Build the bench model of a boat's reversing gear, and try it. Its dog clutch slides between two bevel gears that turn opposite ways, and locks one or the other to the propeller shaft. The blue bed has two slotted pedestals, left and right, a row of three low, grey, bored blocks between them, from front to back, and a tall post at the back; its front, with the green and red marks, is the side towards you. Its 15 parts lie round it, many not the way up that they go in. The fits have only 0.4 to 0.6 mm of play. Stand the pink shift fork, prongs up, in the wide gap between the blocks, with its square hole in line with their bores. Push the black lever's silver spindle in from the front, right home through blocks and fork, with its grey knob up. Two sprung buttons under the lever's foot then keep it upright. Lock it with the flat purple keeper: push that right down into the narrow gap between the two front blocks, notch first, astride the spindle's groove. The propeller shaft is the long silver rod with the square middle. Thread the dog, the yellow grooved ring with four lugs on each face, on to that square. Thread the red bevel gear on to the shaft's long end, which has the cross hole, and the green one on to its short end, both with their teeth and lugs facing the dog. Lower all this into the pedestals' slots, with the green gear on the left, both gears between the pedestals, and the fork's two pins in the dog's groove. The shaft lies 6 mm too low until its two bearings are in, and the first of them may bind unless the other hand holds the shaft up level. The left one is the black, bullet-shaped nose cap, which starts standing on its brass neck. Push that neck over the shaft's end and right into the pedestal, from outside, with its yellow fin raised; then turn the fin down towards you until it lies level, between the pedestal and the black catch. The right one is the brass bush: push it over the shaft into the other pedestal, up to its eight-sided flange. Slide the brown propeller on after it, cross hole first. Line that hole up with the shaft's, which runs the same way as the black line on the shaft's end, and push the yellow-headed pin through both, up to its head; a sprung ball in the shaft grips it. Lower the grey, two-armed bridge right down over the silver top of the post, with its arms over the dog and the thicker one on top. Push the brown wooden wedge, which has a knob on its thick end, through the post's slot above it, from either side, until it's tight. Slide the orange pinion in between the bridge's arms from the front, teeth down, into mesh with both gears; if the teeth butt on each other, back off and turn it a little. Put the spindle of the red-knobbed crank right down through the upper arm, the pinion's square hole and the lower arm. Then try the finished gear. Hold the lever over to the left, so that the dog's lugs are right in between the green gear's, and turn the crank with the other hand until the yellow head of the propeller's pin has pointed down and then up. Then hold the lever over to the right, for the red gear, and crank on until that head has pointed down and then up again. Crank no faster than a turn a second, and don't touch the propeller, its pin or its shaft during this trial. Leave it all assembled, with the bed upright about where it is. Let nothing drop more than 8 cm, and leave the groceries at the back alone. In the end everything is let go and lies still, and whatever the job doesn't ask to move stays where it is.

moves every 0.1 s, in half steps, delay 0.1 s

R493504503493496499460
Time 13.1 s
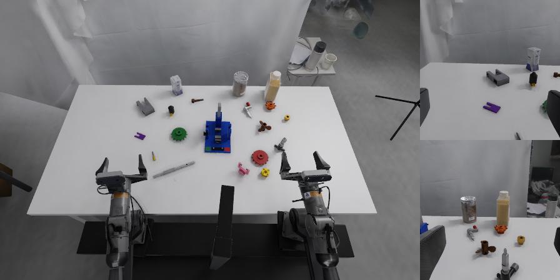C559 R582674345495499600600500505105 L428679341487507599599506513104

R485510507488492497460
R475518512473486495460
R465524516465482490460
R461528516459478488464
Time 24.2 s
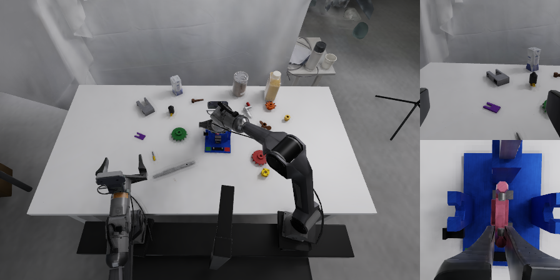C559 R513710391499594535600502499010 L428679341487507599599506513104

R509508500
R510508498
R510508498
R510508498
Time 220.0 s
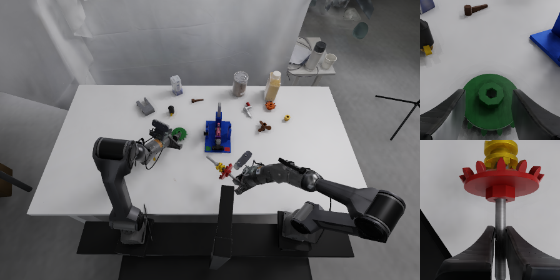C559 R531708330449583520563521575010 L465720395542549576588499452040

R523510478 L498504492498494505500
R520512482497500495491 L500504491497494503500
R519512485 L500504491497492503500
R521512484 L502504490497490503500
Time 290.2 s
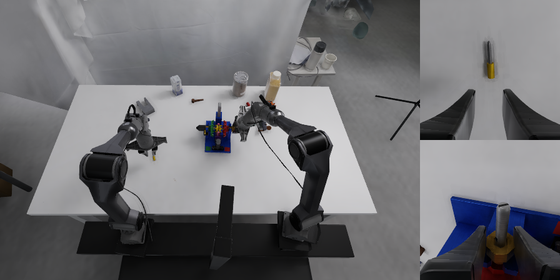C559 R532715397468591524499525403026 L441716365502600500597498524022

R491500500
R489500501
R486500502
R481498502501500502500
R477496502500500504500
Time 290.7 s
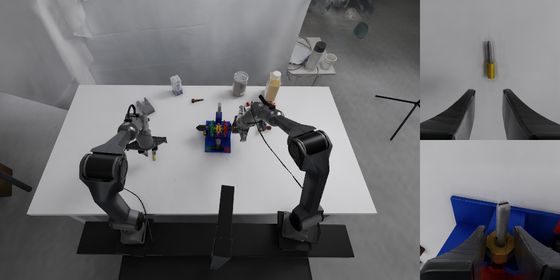C559 R531715397468592524499525403026 L441716365502600500597498524022

R470494503501502506500
R470494503501500506500
R500500500500500500500
hold
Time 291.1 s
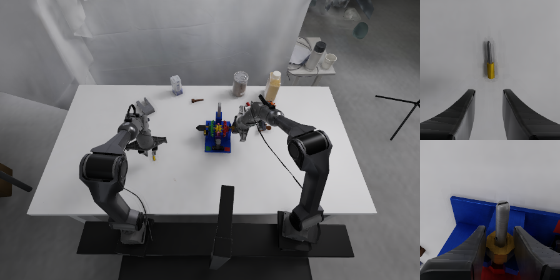C559 R531715397468592524498525403026 L441716365502600500597498524022

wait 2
R493496499507498501500
R491492500512498501500
R489492501521498502500
R489492501525500502500
R489492501529500502500
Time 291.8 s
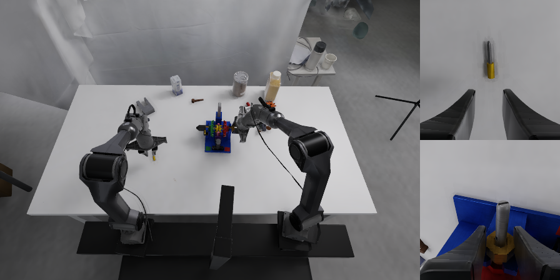C559 R531715397468590530498531405026 L441716365502600500597498524022

R490492502531500501500
R490492502533498500500
R489492501531498501500
R491492500527498501500
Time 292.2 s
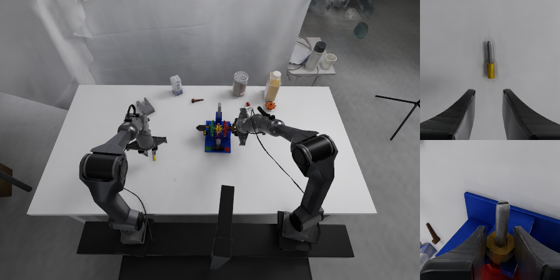C559 R531715398469584545498546411026 L441716365502600500597498524022

R491492500521498502500
R493496499512498501500
R493498499504498500500
R493498499
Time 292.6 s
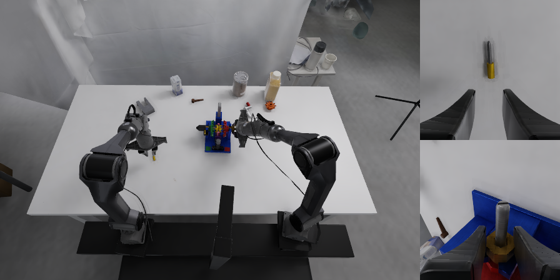C559 R531715398468579552498555416026 L441716365502600500597498524022

R493498499
R493498499
R493498499
R493498499
R493498499
R493498499
R495498498
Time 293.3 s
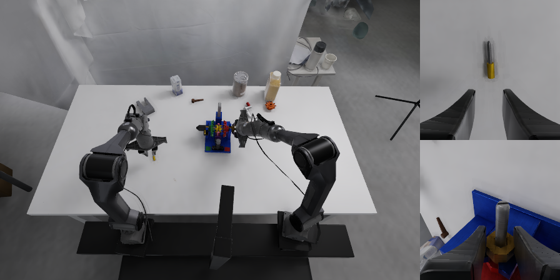C559 R531715398468579552498555416026 L441716365502600500597498524022

R497498499500500500490
R499498498
R499498498500500500514
R499498498500500500509
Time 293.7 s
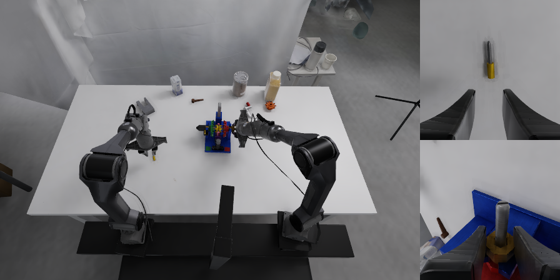C559 R531715398468579553498555416029 L441716365502600500597498524022

hold
R510500502
R513500505
R511500504
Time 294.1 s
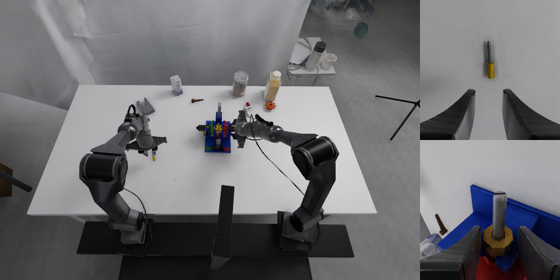C559 R529715397468579552498555416035 L441716365502600500597498524022

R517492494
R522482485497500499500
R540468477492506502500
R555464470487510506500
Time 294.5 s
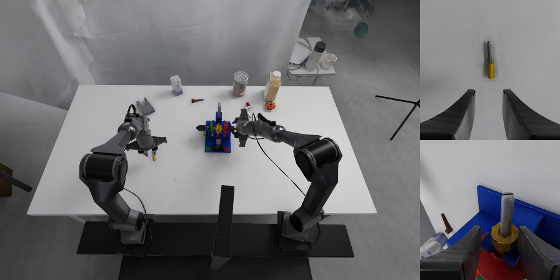C559 R532712397468578554497556417035 L441716365502600500597498524022

R572466484482516513500
R579478494475518518500
R560490497477514517500
R553496500475512522500
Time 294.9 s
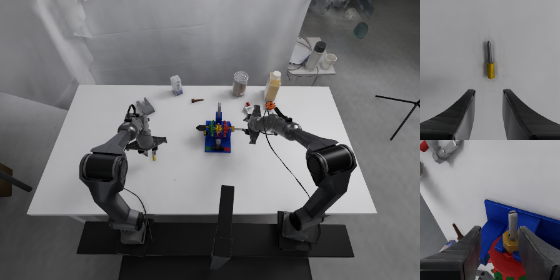C559 R544705396467580550486549414035 L441716365502600500597498524022

R553502504472512530500
R553510509471510538500
R548520513469508543500
R544528515473504546500 L504518498499496503500
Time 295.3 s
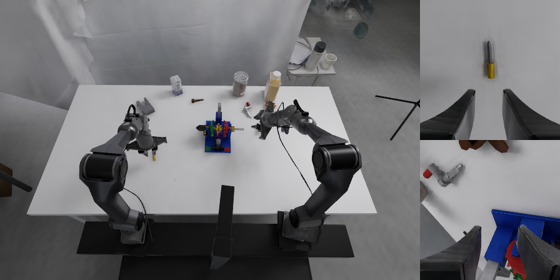C559 R554704399459580544472534410035 L441716365502600500597498524022

R541530516476502548500 L507538497499494503500
R545532517482502552500 L507558497499490503500
R549532515487502552500 L506572499499486503500
R532522507492502539500 L503554503501490502500
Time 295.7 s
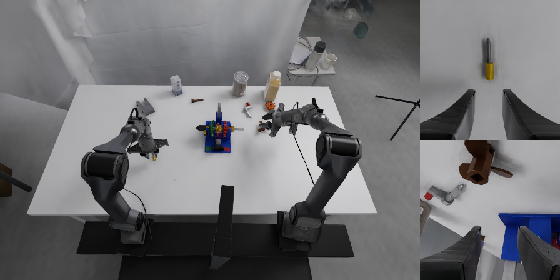C559 R565709404439570537461514409035 L442722363501600499596499528022

R528516503495502533500 L502540504501494502500
R527514501496502530500 L502530504
R527516501498502529500 L501530502
R527516501497504528500 L500528500
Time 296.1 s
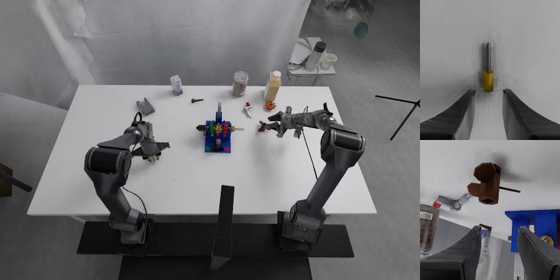C559 R571711404431563537458508410035 L443727364501600500595499530022

R513510499498502521500 L500520500
R510508498499502518500 L501518502
R507506497499502518500 L501516502
R509506496499502518500 L500516500
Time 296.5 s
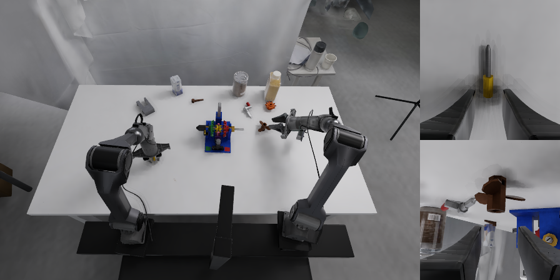C559 R575713405428557539455505411035 L443729364501600500595499531022

R509506496499502516500 L500516500
R509506496499502516500 L500516500
R503506497498502514500 L500514500
R497504497499500512500 L498508501497498499500
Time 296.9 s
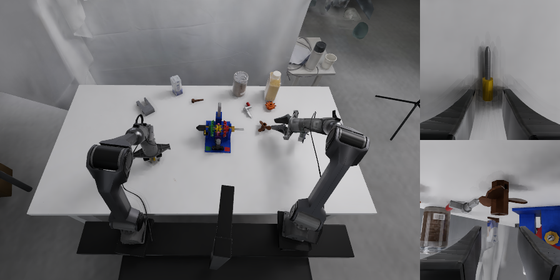C559 R578714405426553541453503412035 L443730364501600500595499531022

R494502496498500510500 L496502502
R492500497498498510500 L496502502
R492500497498498510500 L497504503
R492500497498500510500 L500504504
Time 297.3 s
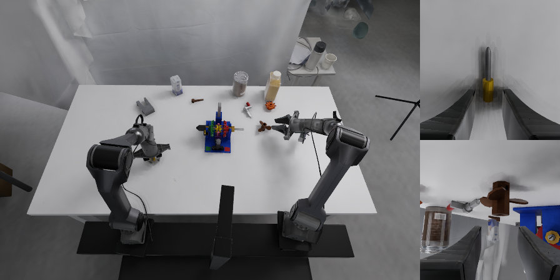C559 R578714405425552541454502411035 L443730364501600500595499531022

R494502496499500507500 L499502503
L500502504
R498502496 L500504504
R498502496 L499502503
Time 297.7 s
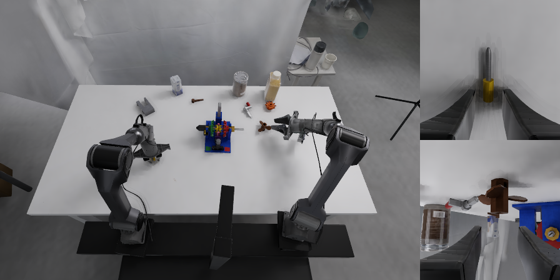C559 R578714405424550541453501411035 L443730364501600500595499531022

hold
hold
hold
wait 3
L500500500500498500478
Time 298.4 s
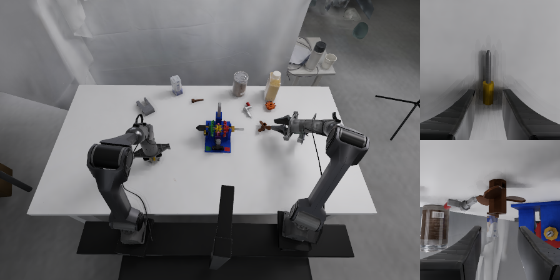C559 R578714404423550540454500411035 L443730364501600500595499531022

L500500500500498500478
L500500500500498500493
L500500500500500500493
L500500500500500500493
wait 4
L499482503
L499464503503502501493
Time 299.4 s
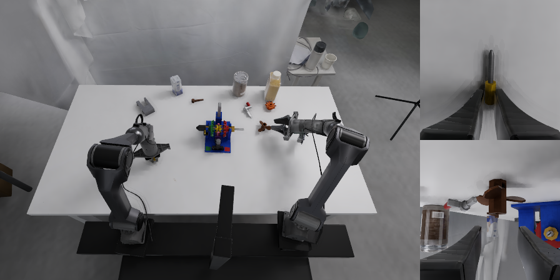C559 R578714404423550540454500411035 L443730364501600499595500531008

L515456504503512501493
L529456506503524501493
L552474507501536502493
L569490506501544502493
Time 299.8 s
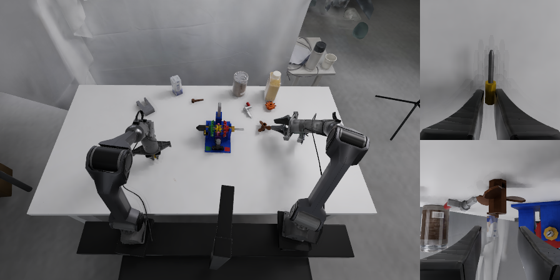C559 R578714404423550540454500411035 L445725365501600499597499526008

L579498503501548502493
L580502501500550500493
L581502498501550502493
L582502495501552502493
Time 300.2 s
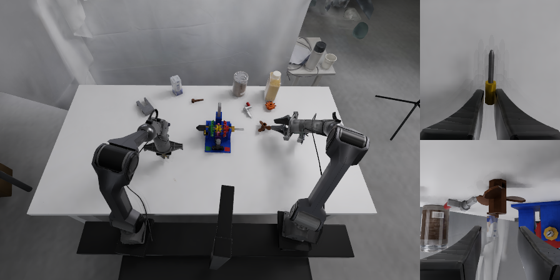C559 R578714404423550540454500411035 L460725366501600499600499497008

L582500491501552502493
L582500486501552502493
L582500482501552502493
L583502479501552502493
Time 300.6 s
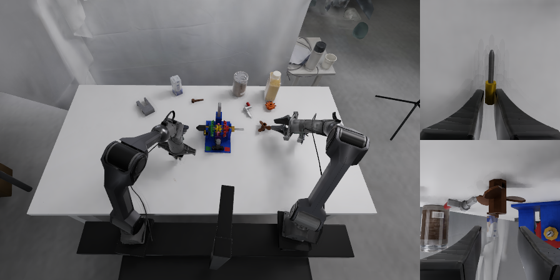C559 R578714404423550540454500411035 L472725364501600499596499473008

L580502474501552502493
L581502471501552502493
L553502480501536502493
R485514505497502499500 L551502477501536502493
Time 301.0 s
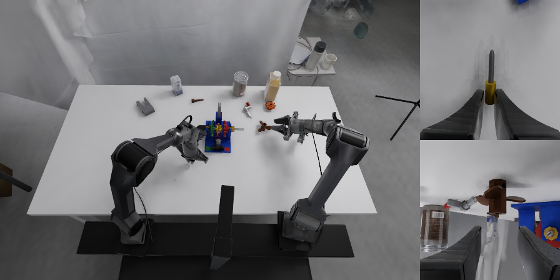C559 R578714404423550540454500411035 L486725360501600498585498448008

R468526508 L559502471503540501493
R473526508497504497500 L548500476503532501493
R465530516 L553500471503536501493
R464532521500504496500 L556502468503538501493
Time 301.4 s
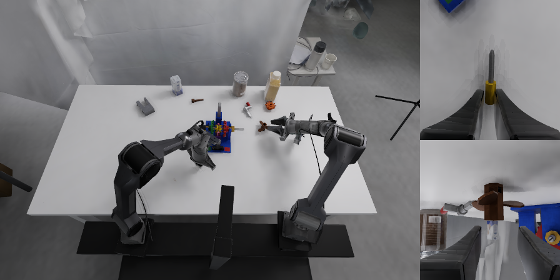C559 R574716405424550541452499412035 L494726356501600498575498433007

R469528519 L547502472501534502493
R476520520 L544502471501532502493
R482514519 L538502472501528502493
R487512519 L536502472503526501493
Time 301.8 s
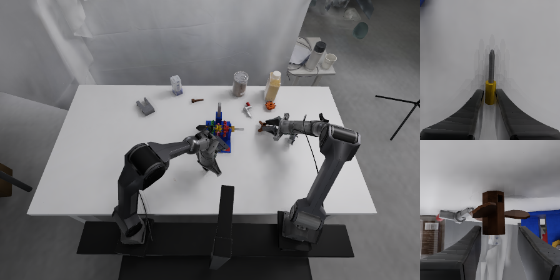C559 R569720407424551541451498413035 L502726351500600498562498422007

R490508520505502496500 L531500477503524501493
R493504519505502497500 L524500485503518501493
R494502516 L518500487503516501493
R495504513 L516500486503514501493
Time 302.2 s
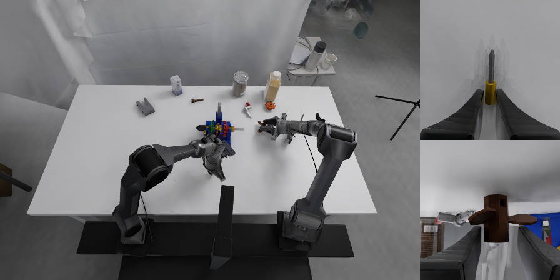C559 R567721409425551542450499413035 L507727348500600498554498416008

R496504511 L516500486503514501493
R496504511 L516500488502514499493
R497504512 L515500489502512499493
R500500509 L510498493502510499493
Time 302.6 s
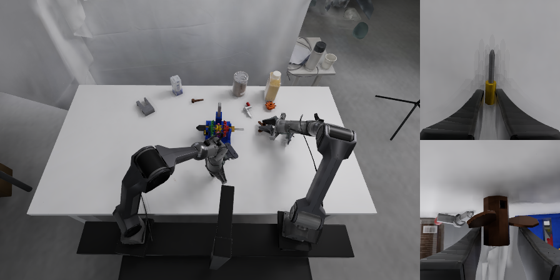C559 R566722409425550542450499413035 L509727346500600498548498412008

R502496508504498498500 L507498497503506501493
R503496507 L506498499
R502496508 L504498498
R501496506
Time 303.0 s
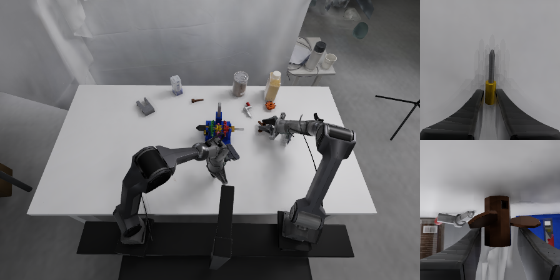C559 R566722410425550542450499413035 L510727345500600498547498412008

R500496504
R500498504
hold
hold
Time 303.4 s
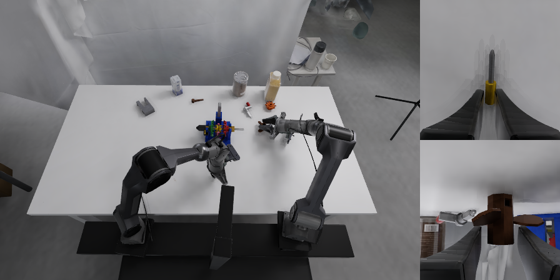C559 R566722411425550543450500413035 L510727345499600499546499411008

hold
hold
hold
R500500500500500500465 L500510500
R500500500500500500465 L500522500
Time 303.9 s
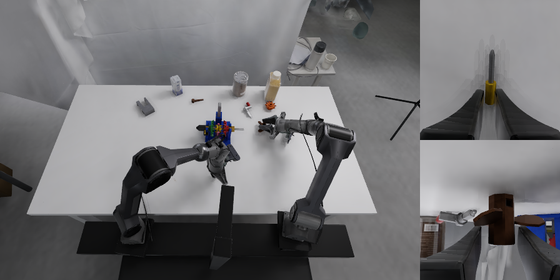C559 R566722411425550543451500413023 L510727345499600499545499411008

R500500500500500500478 L500526500
R500500500500500500478 L499526498
R500500500500500500478 L499520498500500500514
L500514500499500498512
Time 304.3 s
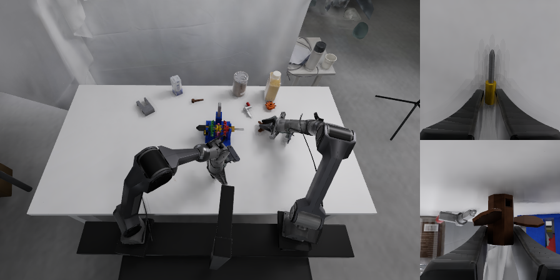C559 R566722411425550543451500413023 L510729345499600498545499411011

L498512501499500498508
L498510501
L498510501
L497510499
